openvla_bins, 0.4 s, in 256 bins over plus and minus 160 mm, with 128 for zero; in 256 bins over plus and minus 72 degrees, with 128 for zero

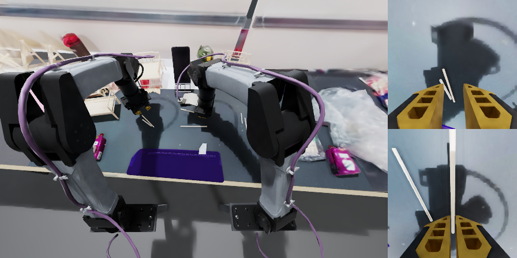R 41 -68 624, -2 40 91, 24 -89 40, 3. L -225 -86 621, 1 39 92, 84 -49 20, 23. Camera 563, 0 -46 -89

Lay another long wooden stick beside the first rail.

127 132 133 126 126 122 0 126 132 134 126 125 123 64
